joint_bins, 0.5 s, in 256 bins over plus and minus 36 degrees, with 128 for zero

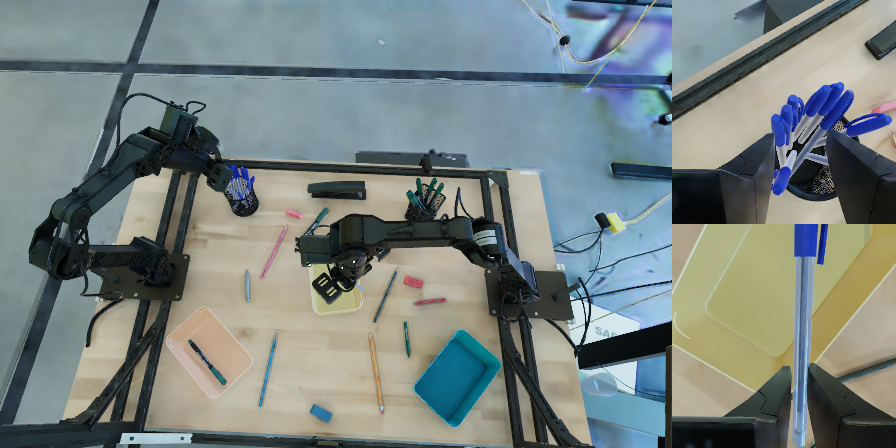R joints 3 125 118 -83 0 48, -15 -39 138, 0 -2 -100, 69 -72 2, 7. L joints 69 67 51 -44 16 9, 246 305 169, 35 -44 -83, -61 -78 16, 27. Camera -298 -6 1039, 42 1 -91, 5 -100 1

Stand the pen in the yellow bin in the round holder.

124 120 114 149 124 118 0 128 128 128 128 128 128 88
